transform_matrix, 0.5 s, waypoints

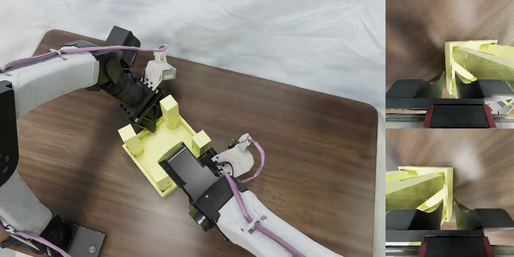R 220 28 31, 50 13 -85, -51 -75 -42, 28. L 315 163 31, 7 -53 -85, -51 -75 43, 29. Camera 83 -15 683, 36 10 -93, 27 -96 0
right matrix: 0.698 -0.508 0.504 0.220 -0.643 -0.754 0.131 0.028 0.314 -0.416 -0.853 0.031; gripper: 0.028
left matrix: 0.859 -0.507 0.065 0.315 -0.400 -0.747 -0.531 0.163 0.318 0.430 -0.845 0.031; gripper: 0.029

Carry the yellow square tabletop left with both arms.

right matrix: 0.702 -0.507 0.501 0.219 -0.641 -0.756 0.132 0.027 0.312 -0.414 -0.855 0.029
left matrix: 0.860 -0.507 0.062 0.315 -0.405 -0.751 -0.521 0.164 0.311 0.423 -0.851 0.029; gripper: 0.028
